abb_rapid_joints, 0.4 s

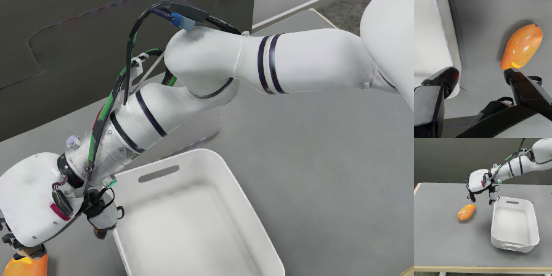R joints -77 56 138 -61 12 -40 249, 244 437 145, 20 6 -98, -30 95 0, 63, tips 36 26 153, 38 114 159, 11 69 89, -8 71 85, -27 74 81. Camera -98 271 764, 63 -3 -77, -5 -100 0
MoveAbsJ [-76.7,56.1,137.6,-60.6,12.2,-39.6,248.9], vmax, fine, tool0;
g_MoveTo 62.6;
Set_thumb [36.0,25.9,152.6];
Set_index [37.9,114.2,158.9];
Set_middle [10.6,68.8,89.1];
Set_ring [-8.4,70.9,84.7];
Set_little [-27.3,74.1,81.2];

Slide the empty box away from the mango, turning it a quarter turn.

MoveAbsJ [-78.7,52.4,137.8,-59.1,11.2,-47.2,245.1], vmax, fine, tool0;
g_MoveTo 54.5;
Set_thumb [35.7,28.0,152.7];
Set_index [37.6,112.4,158.9];
